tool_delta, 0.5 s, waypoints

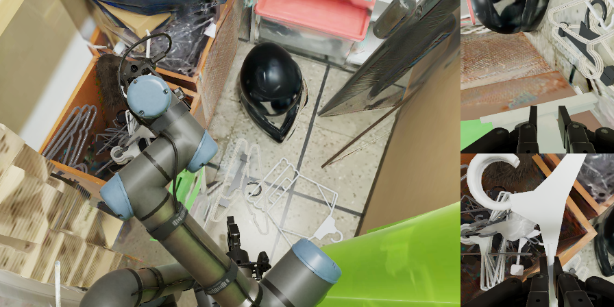R -171 875 427, -10 92 38, 84 -13 53, 7. L 1 1249 202, -14 35 92, -6 93 -36, 23. Camera 1445, 0 94 33, 100 0 0

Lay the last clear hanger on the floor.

R442356672517458488493 L500500500500500500501
